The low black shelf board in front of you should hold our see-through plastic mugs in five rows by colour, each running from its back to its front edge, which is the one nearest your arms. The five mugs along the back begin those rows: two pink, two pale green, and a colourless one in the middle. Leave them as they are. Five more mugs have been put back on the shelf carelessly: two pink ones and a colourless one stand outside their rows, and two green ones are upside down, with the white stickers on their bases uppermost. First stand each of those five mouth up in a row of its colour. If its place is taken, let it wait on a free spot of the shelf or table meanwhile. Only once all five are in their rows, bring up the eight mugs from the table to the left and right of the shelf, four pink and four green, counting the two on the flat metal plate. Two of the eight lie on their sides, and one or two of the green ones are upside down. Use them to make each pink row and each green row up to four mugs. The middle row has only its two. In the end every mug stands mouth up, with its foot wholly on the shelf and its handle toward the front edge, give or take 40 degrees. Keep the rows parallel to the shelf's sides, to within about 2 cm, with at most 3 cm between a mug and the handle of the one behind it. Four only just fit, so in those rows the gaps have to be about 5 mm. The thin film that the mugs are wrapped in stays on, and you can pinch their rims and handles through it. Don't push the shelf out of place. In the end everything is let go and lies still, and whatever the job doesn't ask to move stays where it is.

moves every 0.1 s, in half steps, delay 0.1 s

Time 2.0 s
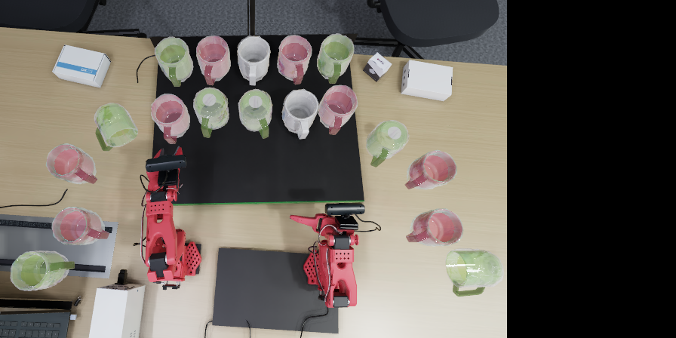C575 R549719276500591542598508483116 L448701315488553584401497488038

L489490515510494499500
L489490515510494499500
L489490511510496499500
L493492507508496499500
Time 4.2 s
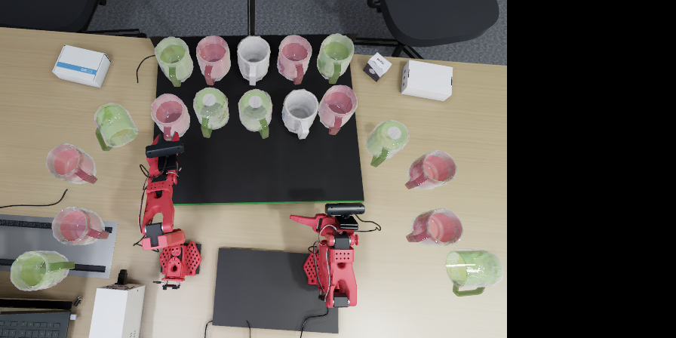C575 R549719276500591542598508483116 L444707327485547587401499483038

L531498505500512500462
L524500504500510500475
L512502501500504500489
L506476497500502500489
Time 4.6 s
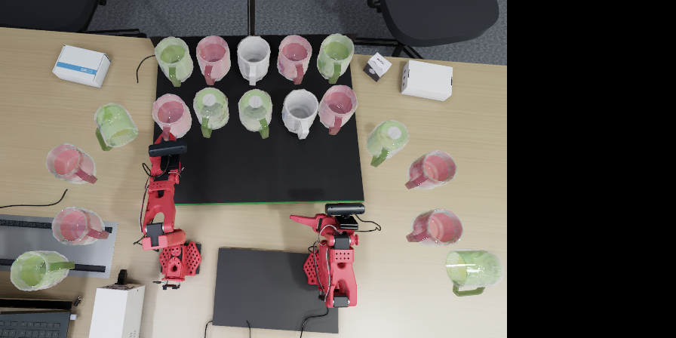C575 R549719276500591542598508483116 L446706328488546588401499487012

L505452493500502500489
L506438495
L504426500508502501490
L504444502510502501490
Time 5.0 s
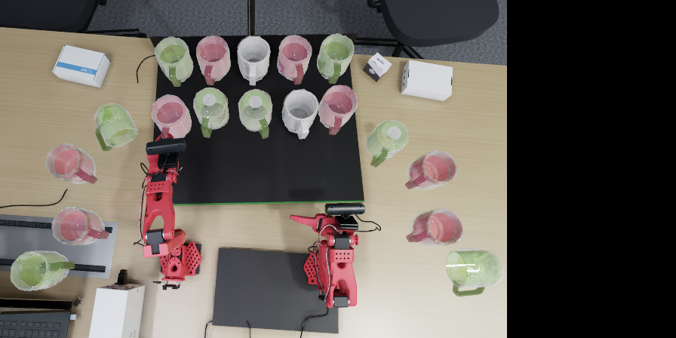C575 R549719276500591542598508483116 L447701326488552585401499487012

L504472504508502501490
L504486502
L504486502506502501490
L504486504506502501490
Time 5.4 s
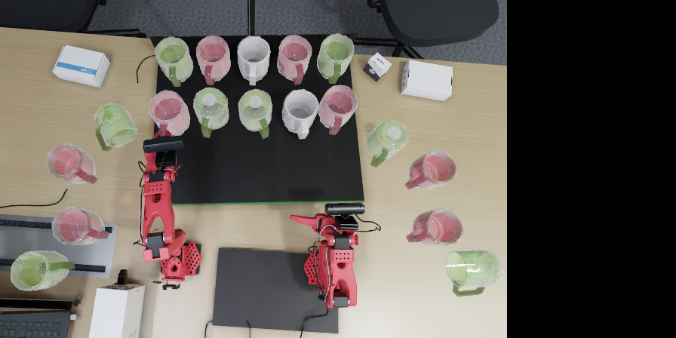C575 R549719276500591542598508483116 L447697326488550586401499487012

L504486504506502501490
L504488502
L500492500
L500494502
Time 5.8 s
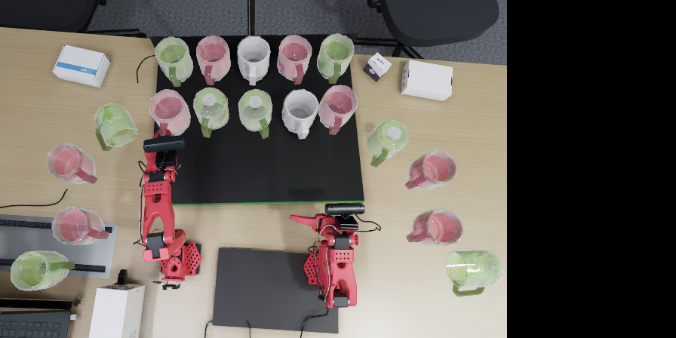C575 R549719276500591542598508483116 L447696326489549586401499488012

hold
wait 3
L476498482500490500490
L452496462500478500490
L437502451498472500490
